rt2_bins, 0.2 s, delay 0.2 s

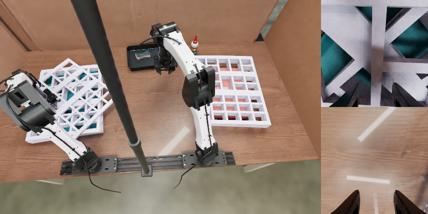R 391 -91 184, 6 -1 -100, 3 -100 1, 38. L 287 487 75, 4 5 -100, 77 -64 0, 36. Camera -162 -45 873, 47 -2 -88, -5 -100 -1

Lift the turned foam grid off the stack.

0 128 128 128 128 128 128 149 128 128 129 128 128 124 255
